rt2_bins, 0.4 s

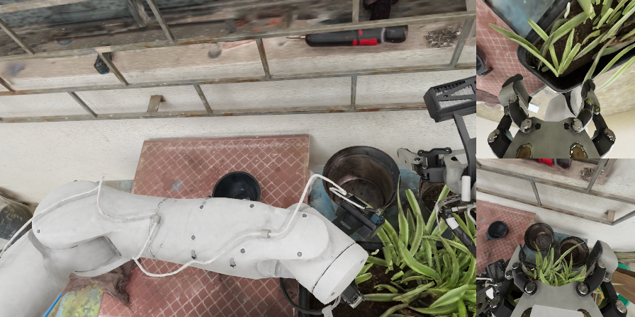R 457 -340 355, 79 22 -57, 28 -96 2, 120. L 271 -178 198, 6 -5 -100, -62 -79 0, 102. Camera 151 -202 872, 45 29 -85, 14 -96 -25

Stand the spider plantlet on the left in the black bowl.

0 128 128 128 128 128 128 0 129 129 102 128 128 128 148
